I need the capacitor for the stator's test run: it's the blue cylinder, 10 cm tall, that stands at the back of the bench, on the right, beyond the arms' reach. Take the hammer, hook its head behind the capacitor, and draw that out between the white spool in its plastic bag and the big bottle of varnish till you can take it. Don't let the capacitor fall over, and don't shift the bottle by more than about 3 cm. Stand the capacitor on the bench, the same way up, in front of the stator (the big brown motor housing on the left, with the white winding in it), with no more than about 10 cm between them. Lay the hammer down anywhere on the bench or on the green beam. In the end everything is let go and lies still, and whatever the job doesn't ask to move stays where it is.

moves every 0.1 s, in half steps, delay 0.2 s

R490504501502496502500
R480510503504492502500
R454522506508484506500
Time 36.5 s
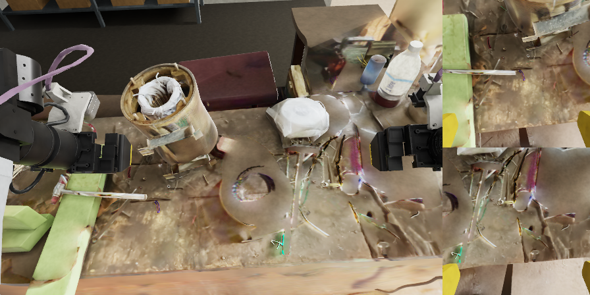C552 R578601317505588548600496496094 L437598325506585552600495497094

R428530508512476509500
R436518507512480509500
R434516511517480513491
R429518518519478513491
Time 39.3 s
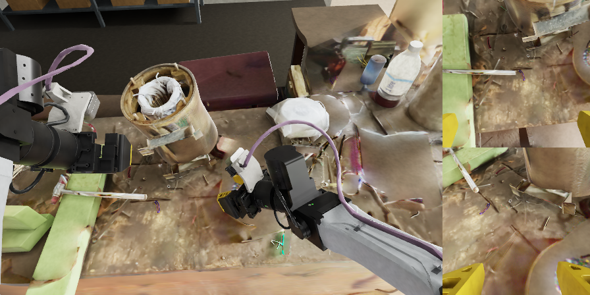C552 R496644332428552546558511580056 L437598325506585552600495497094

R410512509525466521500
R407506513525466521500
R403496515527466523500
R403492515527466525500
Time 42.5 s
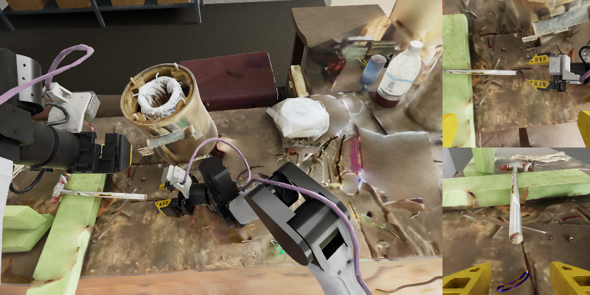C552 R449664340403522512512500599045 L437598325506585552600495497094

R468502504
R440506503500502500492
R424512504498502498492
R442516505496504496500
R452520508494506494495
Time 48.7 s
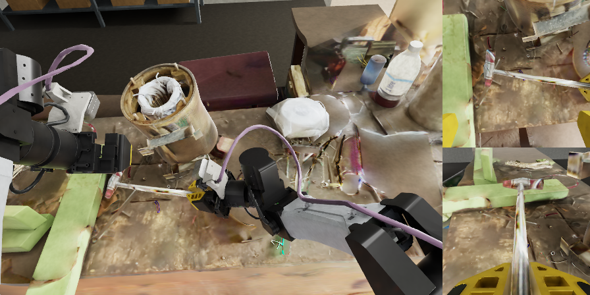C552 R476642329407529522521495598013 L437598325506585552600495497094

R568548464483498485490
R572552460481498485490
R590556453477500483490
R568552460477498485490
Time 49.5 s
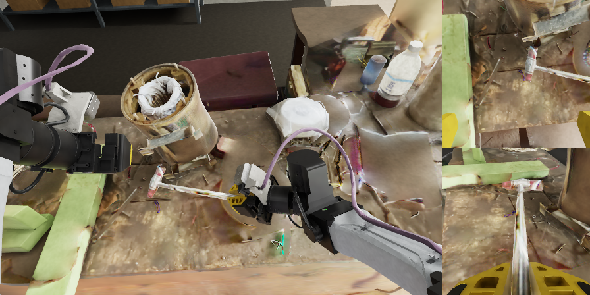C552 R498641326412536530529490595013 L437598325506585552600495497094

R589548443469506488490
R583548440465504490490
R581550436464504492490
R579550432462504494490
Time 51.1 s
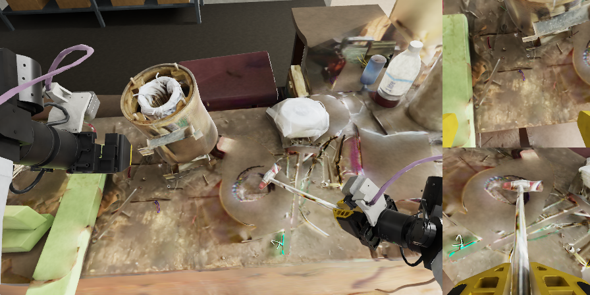C552 R558642317446557562568486572013 L437598325506585552600495497094

R521508473477518527490
R527508479481524527490
R531514480481528527490
R541516484483538529490
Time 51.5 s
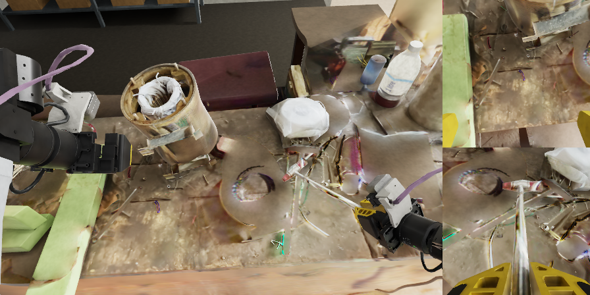C552 R568641316456557569578486562013 L437598325506585552600495497094

R551520487483546529490
R546526492486548531490
R544534492486548533490
R544540504488548535490
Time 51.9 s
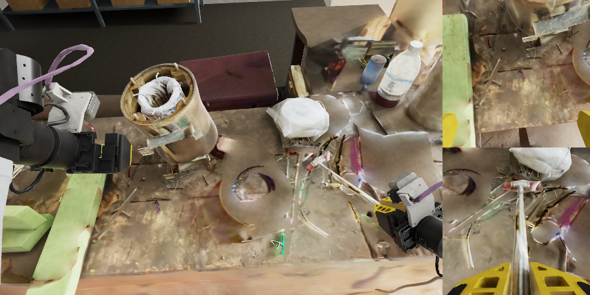C552 R579639315471555578588484544013 L437598325506585552600495497094

R547540516488548533490
R548540534492544530490
R549540550493542526490
R545546566493538526490
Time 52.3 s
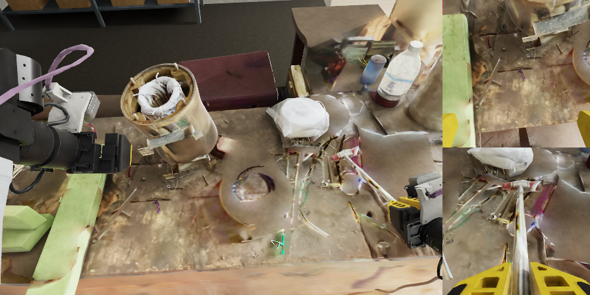C552 R590639317490553584598489519013 L437598325506585552600495497094

R542548574493534524490
R531544553493526520490
R529538559497524514490
R528530571501520510490
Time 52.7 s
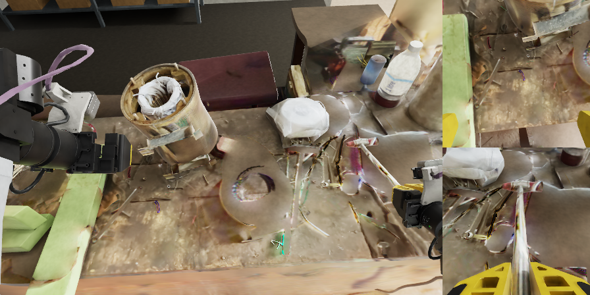C552 R595642325498552585600494506013 L437598325506585552600495497094

R524530577501516510490
R522530585501514510490
R525522591504514506490
R523518599506514504490
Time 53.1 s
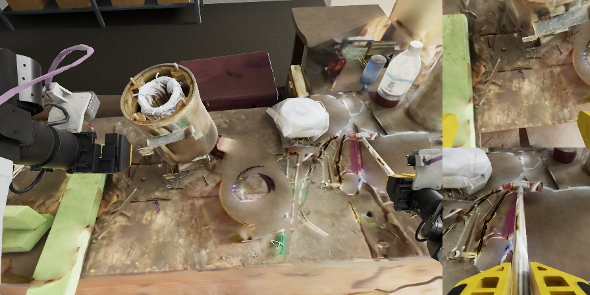C552 R597646334503552586600498498013 L437598325506585552600495497094

R520516575504512502490
R518520575504512502490
R518526579504512502490
R515534595504510504490
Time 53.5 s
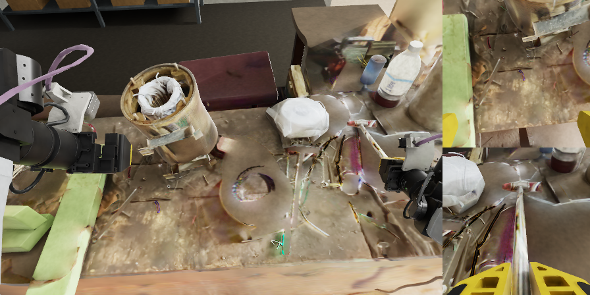C552 R599647347505549587600498495013 L437598325506585552600495497094

R512534573502508504490
R512534571502510504490
R512532577504510502490
R511534592504510502490
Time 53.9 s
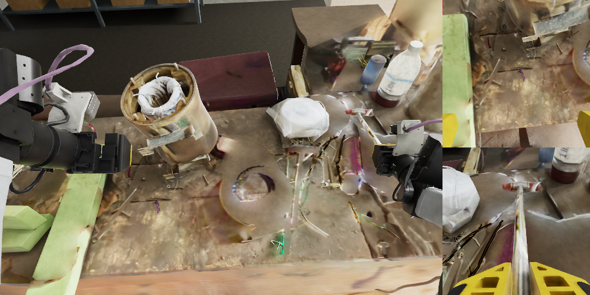C552 R599649358507546589600499493013 L437598325506585552600495497094

R508536576502508502490
R507538562502508502490
R509536554500508502490
R511538554500508502490
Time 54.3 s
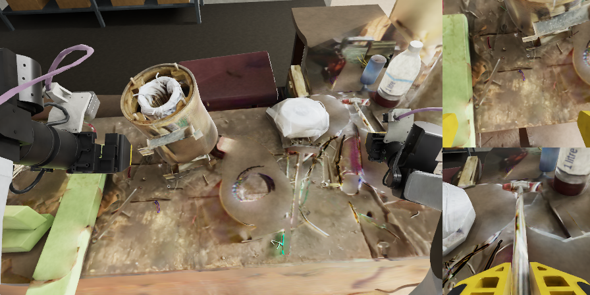C552 R599651370508543590600499492013 L437598325506585552600495497094

R508538548500508502490
R506538540500508502490
R506538532498508502490
R507536524496506502490
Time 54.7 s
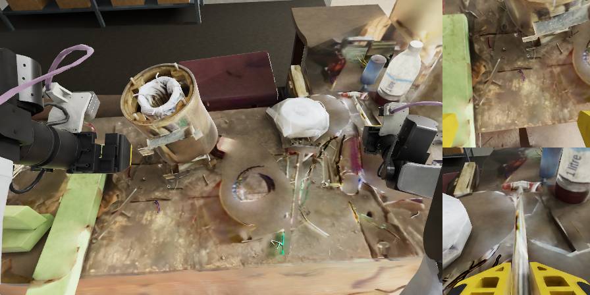C552 R600652376509541591600499490013 L437598325506585552600495497094

R507536524496506502490
R507536526496506500490
R505540528496506500490
R503544528496506502490
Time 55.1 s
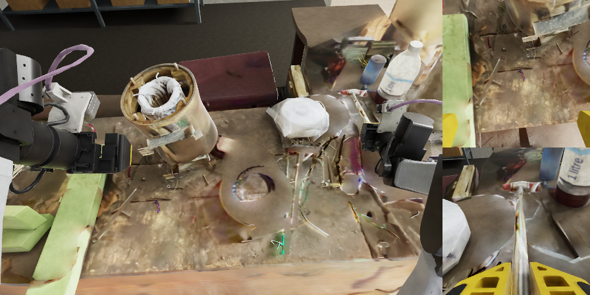C552 R600652379510540591599499489013 L437598325506585552600495497094

R503544522496506502490
R505540516496506502490
R507536512496506502490
R507534512496504502490
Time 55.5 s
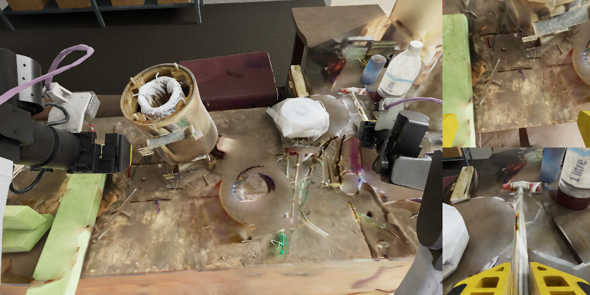C552 R600653381510539591599499489013 L437598325506585552600495497094

R507534512496504502490
R507534512496504502490
R504534508496504502490
R502526502
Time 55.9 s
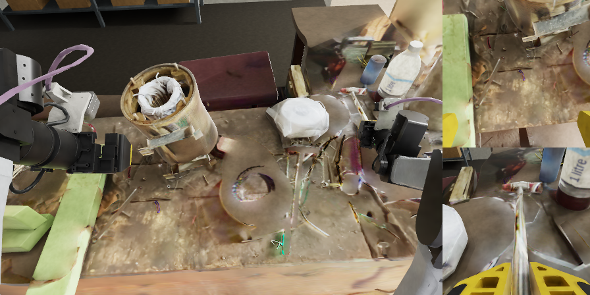C552 R600653382511539591599499488013 L437598325506585552600495497094

R500512500
hold
R500496502
hold
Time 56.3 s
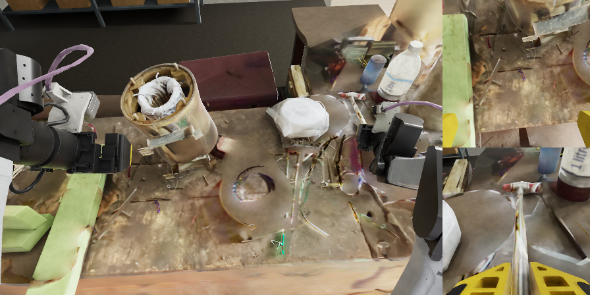C552 R600658383512541590599500487013 L437598325506585552600495497094

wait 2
R499498510
R497500520
R496504544504500498490
R495514562504500500490
R496522574504500500490
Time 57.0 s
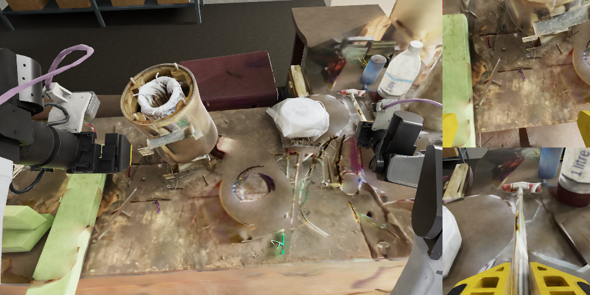C552 R600656385512539591599500487013 L437598325506585552600495497094

R498522576
R504518574502504500490
R508512572
R509516568
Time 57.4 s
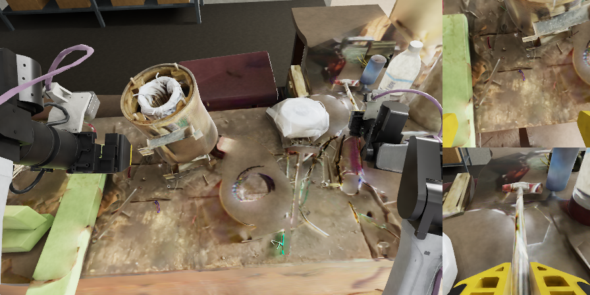C552 R599658398511535593599499488013 L437598325506585552600495497094

R511522566494506502490
R517530557492506502490
R518538547490506503490
R515540525486506503490
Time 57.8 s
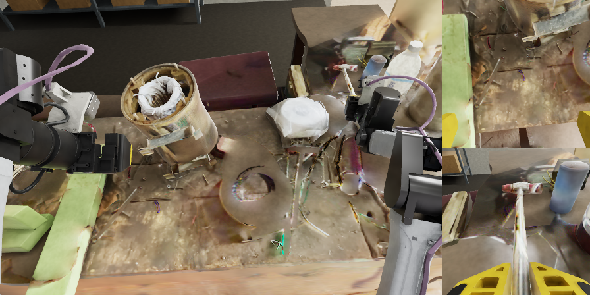C552 R600655412512530595599499487013 L437598325506585552600495497094

R525538511486508505490
R530532502486508505490
R536526502490508503490
R538522498490512503490
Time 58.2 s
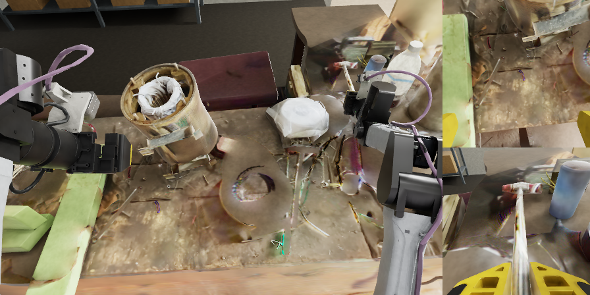C552 R602658418514531594599499485013 L437598325506585552600495497094

R536522496492514502490
R538522494490518503490
R536522494492516502490
R530520496490522503490
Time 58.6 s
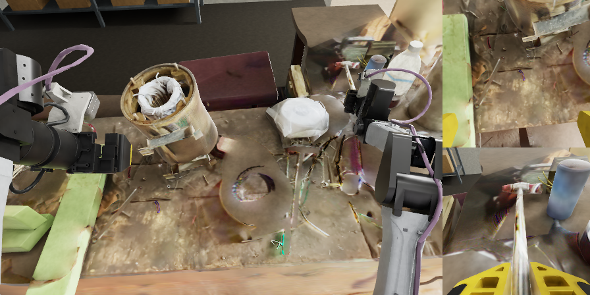C552 R604658419517531594598499483013 L437598325506585552600495497094

R524518501490530503490
R520516501490530503490
R516516499490528503490
R508520496490518503490
